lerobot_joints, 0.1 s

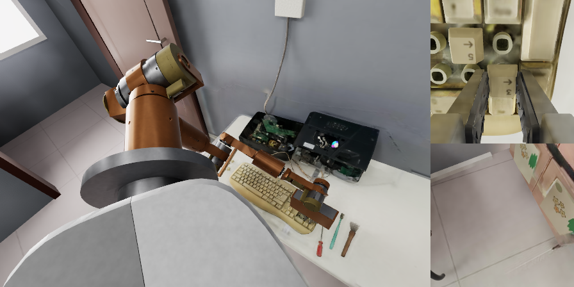R joints 116 -87 -68 -79 11 53 -8, 698 -444 173, 67 -1 -74, 1 -100 2, 84. L joints 54 83 -37 -74 -30 75 -85, 472 248 41, -1 -3 -100, 40 -92 2, 14. Base. Head 65 56. Camera 133 54 952, 15 65 -74, 89 -41 -18
{"right_j1.pos": 116.2, "right_j2.pos": -87.3, "right_j3.pos": -68.5, "right_j4.pos": -78.8, "right_j5.pos": 11.3, "right_j6.pos": 52.6, "right_j7.pos": -8.3, "right_grip.pos": 100, "left_j1.pos": 54.1, "left_j2.pos": 82.8, "left_j3.pos": -36.6, "left_j4.pos": -74.4, "left_j5.pos": -29.5, "left_j6.pos": 74.8, "left_j7.pos": -84.6, "left_grip.pos": 16, "forward.pos": 0.0, "left.pos": 0.0, "turn_left.pos": 0.0, "pan.pos": 65.2, "tilt.pos": 55.6}

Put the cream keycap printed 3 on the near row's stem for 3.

{"right_j1.pos": 116.2, "right_j2.pos": -87.3, "right_j3.pos": -68.5, "right_j4.pos": -78.8, "right_j5.pos": 11.3, "right_j6.pos": 52.6, "right_j7.pos": -8.3, "right_grip.pos": 100, "left_j1.pos": 54.1, "left_j2.pos": 82.9, "left_j3.pos": -36.5, "left_j4.pos": -74.3, "left_j5.pos": -29.5, "left_j6.pos": 74.7, "left_j7.pos": -84.6, "left_grip.pos": 16, "forward.pos": 0.0, "left.pos": 0.0, "turn_left.pos": 0.0, "pan.pos": 65.1, "tilt.pos": 55.5}
